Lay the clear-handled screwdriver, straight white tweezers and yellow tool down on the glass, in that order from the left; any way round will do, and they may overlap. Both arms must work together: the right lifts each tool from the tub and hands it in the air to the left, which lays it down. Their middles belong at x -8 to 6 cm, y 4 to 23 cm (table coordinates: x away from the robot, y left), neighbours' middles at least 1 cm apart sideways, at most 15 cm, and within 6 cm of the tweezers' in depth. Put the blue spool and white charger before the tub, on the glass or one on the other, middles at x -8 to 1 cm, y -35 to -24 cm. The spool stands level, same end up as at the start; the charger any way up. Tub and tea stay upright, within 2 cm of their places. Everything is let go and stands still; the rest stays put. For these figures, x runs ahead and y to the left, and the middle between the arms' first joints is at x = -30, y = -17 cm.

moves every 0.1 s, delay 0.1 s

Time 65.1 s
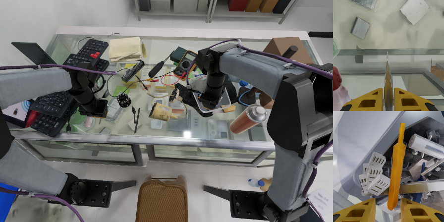C565 R543635321514598489553502585021 L425640309500600493600500496006

R499498508503501502500 L500503504
R500497507503501502500 L500503503
R500497506 L500502502
R500497505
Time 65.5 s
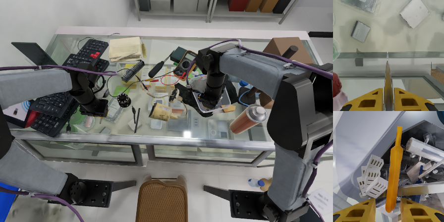C565 R543635322514599490553501585021 L425641310500600495600500496006

R500497504
R500497502
R500497501
R500497501
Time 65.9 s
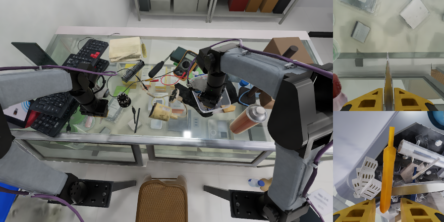C565 R543635323513599491553500585021 L425641310500600495600500496007

R499497501
R499497500
R499497500
R499497500
R499497500
R499497500
R499498500
R500499500
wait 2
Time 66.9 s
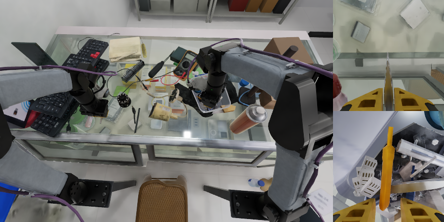C565 R543634323513599492553500585021 L425641310500600495600500496007

hold
R500500500500500500495 L500500500500500500514
R500500500500500500495 L500500500500500500513
R500500500500500500492 L501500500500500499508
R500500500500500500493 L504500500
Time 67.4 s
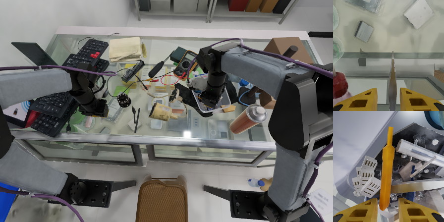C565 R543634323513599492553500585016 L424641310497600495600503496019

R500500500500500500494 L504500500
L504500500
L505500500
L505500500
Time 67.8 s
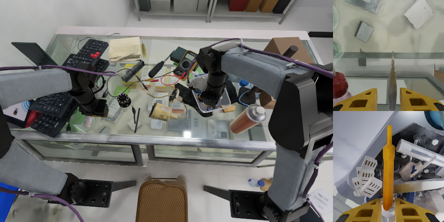C565 R543634323513599492553500585009 L424641310497600495600503496019

L505500500
R499488500500500500495 L505489500500501496500
R498476501500500500495 L507477500500501496500
R495466500499501502495 L511467501500501493507
R493462497498502504495 L514457502501501490507
R490466491495504509495 L519452504502502486500
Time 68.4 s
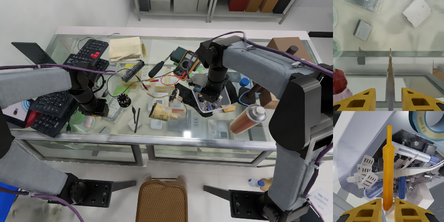C565 R542628326511599495553498585008 L425639311499600494600501496023

R486472487492507513506 L522451503503502484500
R481477486490509517500 L527453502503503480500
R478479486489512521500 L530455501502504477500
R474479486489513524500 L533455501503504475500
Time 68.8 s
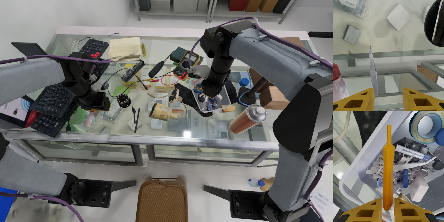C565 R538619325499600492556507582008 L430630313512599496599488495025

R472478487489514525500 L534455503503504474500
R469476489490514526500 L535454503504504473500
R467475490490514527500 L536452503505504472500
R467474491491514528500 L536452503505504471500
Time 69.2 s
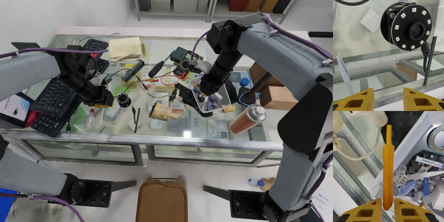C565 R531614323476596486561526575008 L439623315532595497594468492025

R467475492491515528500 L536451503505504471500
R467477493491515529500 L536450505505504470500
R465479495491514529500 L536450505505504470500
R465479498491514530500 L536450505505504470500
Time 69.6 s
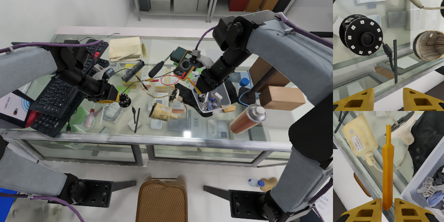C565 R524607320452586485562545564008 L448616317553585498584447489025

R465478500492514530500 L535452504504503470500
R465476501492514530500 L536453504504504470500
R465474503493514531500 L536453504504504470500
R465472504494513531500 L537453506505504470500
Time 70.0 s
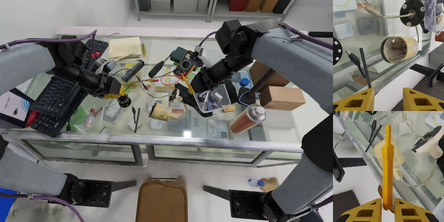C565 R516602318431571487557564551008 L456607318571570499570429487025

R464471504494513531500 L537454507505504469500
R464469504495512532500 L538453509506504469500
R464467505496511532500 L537452511506504469500
R462465504497510532500 L536452511506503469500
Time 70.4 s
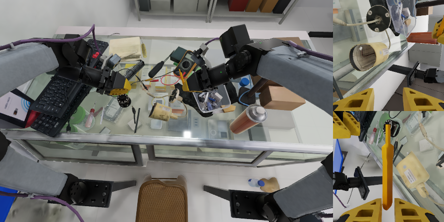C565 R510598317415552496547580537008 L464600319585552498551416484025

R461462504498509532500 L535451511506503468500
R463460504498509532500 L535452509505504468500
R465457504499509533500 L533453506505505468500
R466454503500510533500 L532448505507505468500
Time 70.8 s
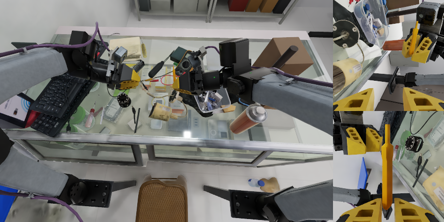C565 R501593317405530506531592525008 L474594323595531499530406484025

R467453501501511534500 L531441505510506468500
R475460501502509527500 L522438503513506475500
R484470503503507520500 L516440499514506480500
R492483506502504512500 L512448493513507484500
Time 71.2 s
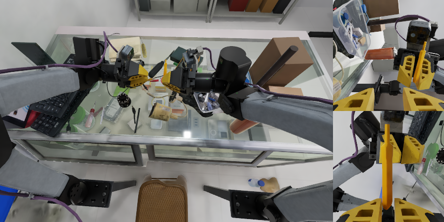C565 R493583316401507513510597522008 L481591327599512502512402487025

R496496506501503507500 L508458490511507489500
R496504504500502504500 L504467490510506493500
R496507503501501503500 L502478492508505496500
R496509503 L502484492506505497500
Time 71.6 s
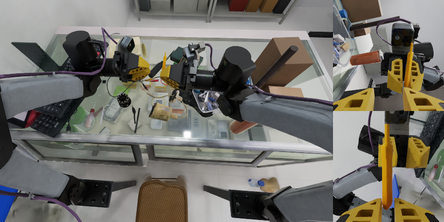C565 R492579317401500515503597524008 L483582327600502500502402481025

R496509502 L501488492505505498500
R497504500 L501490492505504498500
R498498499 L501493493504504499500
R499496499 L501495495503502499500
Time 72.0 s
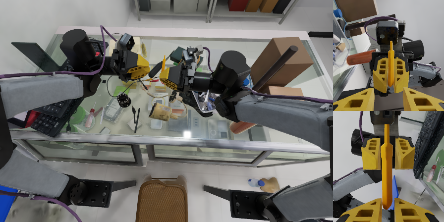C565 R491582318401499516503597523008 L483581326600500498500402478025

R500498499 L501496497
L500497499
L500498500
hold
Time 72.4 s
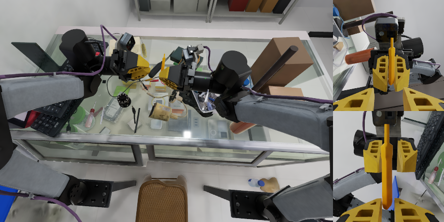C565 R491581318401498516502597525008 L483580325600500496499403476025

hold
L509497499
L517496498
L521495499
L518494502
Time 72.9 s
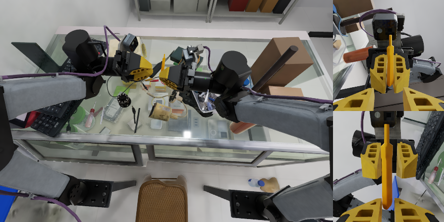C565 R491581318401498516502597525008 L487580323600500493498403476025

L513494507500496500500
L511494509500495500500
L510494510500495500500
L511494510500496500500
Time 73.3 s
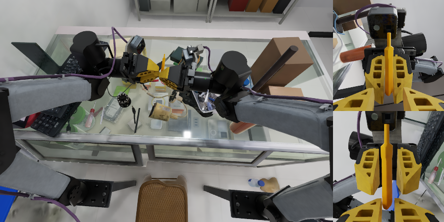C565 R491581318401498516502597525008 L491580321600500492498403476025

L509494511500496500500
L509494512500496500500
L511494511500496500500
L511494511500496500500
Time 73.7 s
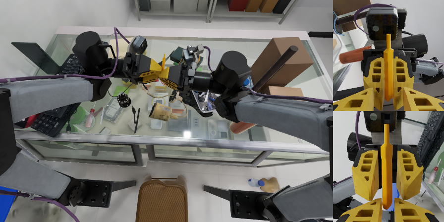C565 R491581318401498516502597525008 L493580321600500493498403476025

L510494510500497500500
L510494509500497500495
L510495509500498500495
L509494509501498500495
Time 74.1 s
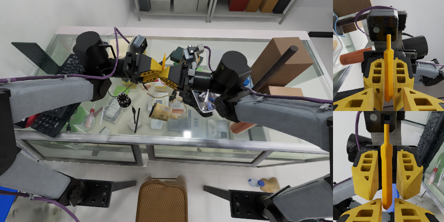C565 R491581318401498517502597524008 L493580322600500494499403477023

R499500498 L509494508501498500492
L505498506500498501492
L501500506500498501492
L499498505501499500493
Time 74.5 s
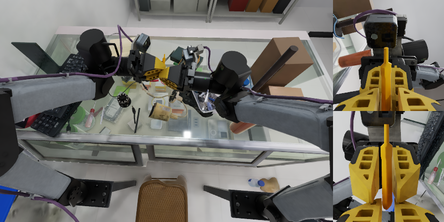C565 R491581318401498516502597525008 L496579323600501495499403478014

L499497504503499499495
L498496503503499499495
L498496503503499499495
L498496503503499499495
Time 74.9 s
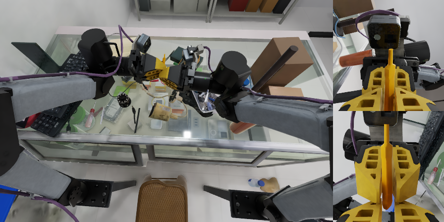C565 R491581318401498517502597525008 L496579323600501495500402478008

L499496503502499499506
L499496502
L499496502
L499496501
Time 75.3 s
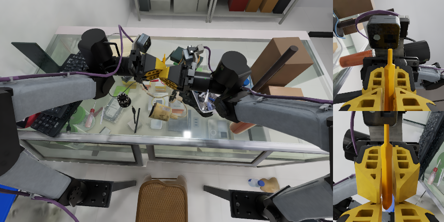C565 R491581318401498517502597525008 L496579323600501495500403477008

L500496501
L500496500
L500497501
L500498501
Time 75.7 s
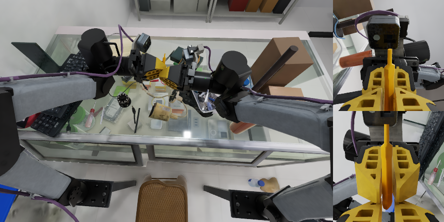C565 R491581318401498517502597525008 L496579323600501495499403477008

L500498500
hold
R499502500
R499502500
R499502500
R499502500499500500514
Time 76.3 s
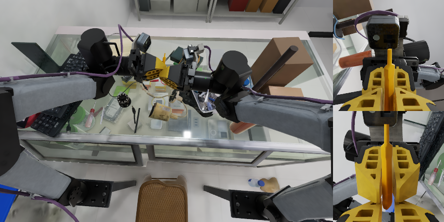C565 R491580318401498517502597525008 L496579323600500495499403477008

R499502500499500500513
R500501501499500500508
R500500502 L499505497497501501500
R500498503 L499507496497502502500
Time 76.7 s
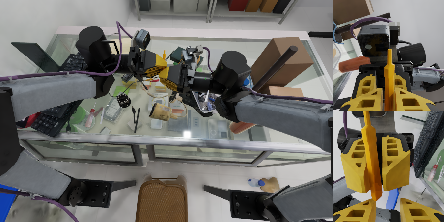C565 R491581317401499515503597523021 L496577325600499497498404473008

R500497504502502501500 L499507495496502502500
R511498504501504500521 L490509495496502503500
R521500504500505498521 L480510495496502505500
R528504504498508493511 L472513494497500509500
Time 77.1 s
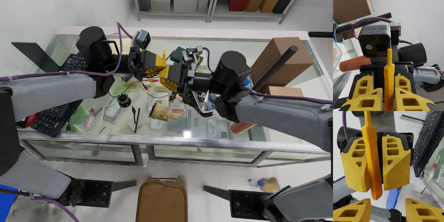C565 R491582317401500515503598522036 L495578325600500497500403475008

R532503505498511489500 L467514491498500512500
R531500505498513485500 L468518486498501516500
R529505506498515482500 L470523482497502519500
R529514508495517479500 L469531478494501522500
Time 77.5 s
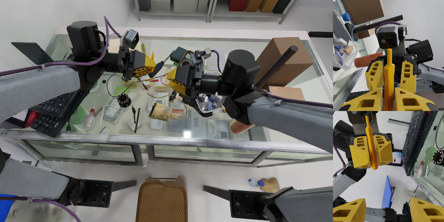C565 R498585317403511521515598516041 L487580327599512501512404473008

R531520510493518478500 L466536476492500524500
R532519511493519477500 L464537475491499525500
R532513512495519477500 L465536474491499525500
R532507512497518477500 L467535474491499524500
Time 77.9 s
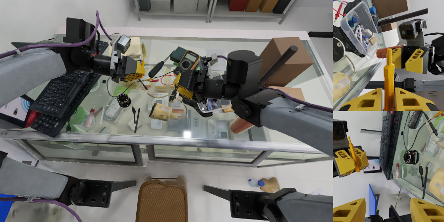C565 R505593317412534532537593502041 L477587325594534504534409475008

R533505512497518477500 L468531475492500524500
R533506511497518477500 L467527478494499523500
R533507509496517477500 L467523480495499523500
R534507508496517477500 L466522480495498523500
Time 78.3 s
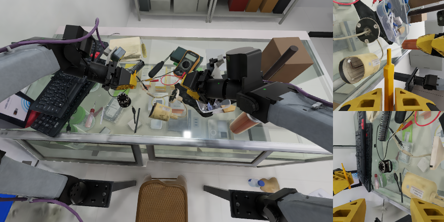C565 R512599320428555541556582487041 L468597321583556505555419479008

R534506508496517477500 L466521479494498522500
R533506508496517477500 L466521479494498522500
R533508507495516477500 L466523478493498522500
R533512507494517476500 L466525476493497523500
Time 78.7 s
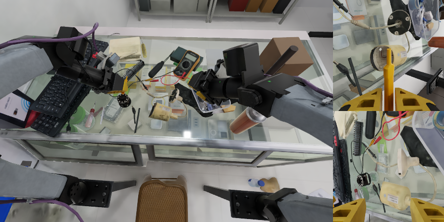C565 R520603321447571546568568473041 L459603320568573507573434482008

R535518506492518476500 L465527474492497523500
R535521505491518476500 L464529473491497523500
R537520505491519476500 L464529473490496523500
R537518505492519476500 L463530473490496523500
